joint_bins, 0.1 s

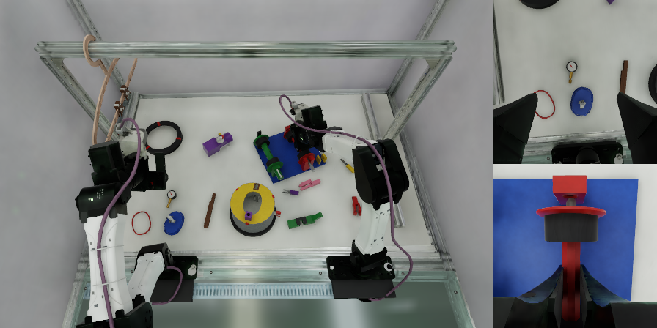R joints 17 112 72 -8 -3 -2, 457 -154 55, 61 25 -75, 35 -94 -2, 18. L joints 10 46 65 -61 11 9, 218 312 270, 74 -6 -67, -8 -100 0, 89. Camera -167 16 969, 51 3 -86, -1 -100 -4

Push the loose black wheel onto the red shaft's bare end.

128 128 128 128 128 128 11 128 128 128 128 128 128 253
